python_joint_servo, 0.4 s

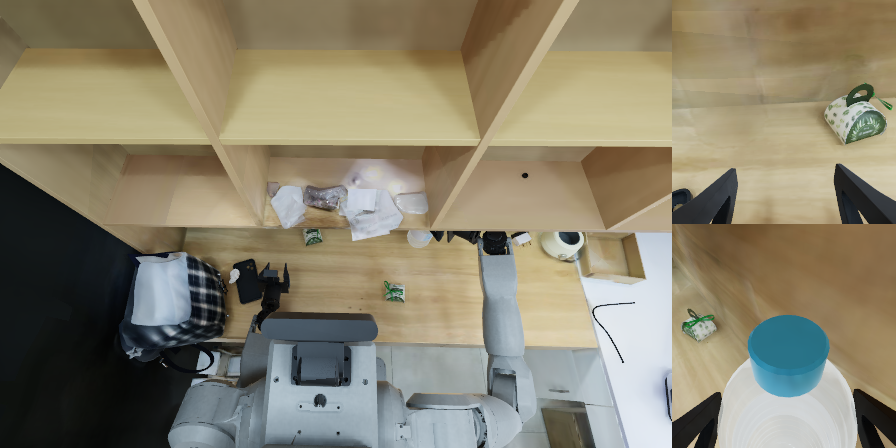R joints 0 -41 -8 101 -25 -25 56, 587 -329 265, 58 75 -33, 79 -61 0, 81. L joints -32 7 -5 -125 3 17 -7, 442 207 127, 97 -1 -26, -2 -100 -5, 59. Camera 76 -32 1280, 42 3 -91, 3 -100 -1
right.servo_j([0.002, -0.708, -0.137, 1.768, -0.435, -0.442, 0.975])
right.gripper.move(0.081)
left.servo_j([-0.564, 0.130, -0.082, -2.179, 0.046, 0.303, -0.121])
left.gripper.move(0.059)

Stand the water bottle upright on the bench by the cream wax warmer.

right.servo_j([0.025, -0.697, -0.145, 1.719, -0.424, -0.388, 0.964])
right.gripper.move(0.050)
left.servo_j([-0.564, -0.033, -0.011, -2.171, -0.027, 0.478, -0.383])
